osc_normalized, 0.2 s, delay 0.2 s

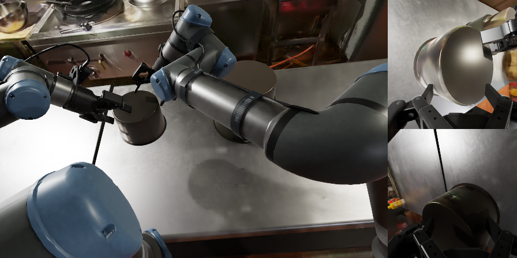R 554 243 269, -16 60 -78, -6 -80 -60, 88. L 472 310 273, 24 -58 -78, -3 -81 59, 88. Camera -18 -7 827, 61 12 -78, 7 -99 -10

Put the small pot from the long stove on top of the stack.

[0.005, -0.007, 0.006, 0.000, 0.000, 0.000, -1.00, 0.004, -0.009, 0.005, 0.000, 0.000, 0.000, -1.00]
